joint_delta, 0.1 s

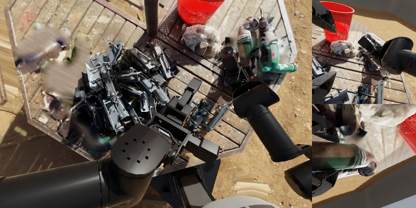R joints -8 -8 14 -73 19 41 -30, 508 -388 60, 68 -60 -43, -5 -62 78, 66. L joints 88 137 52 -135 17 37 11, 367 -41 259, 41 -68 -61, -61 28 -74, 92. Camera 343 116 752, 3 -4 -100, -24 -97 3

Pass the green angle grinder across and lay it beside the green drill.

R493478499504438488508459 L500500500500500500500499
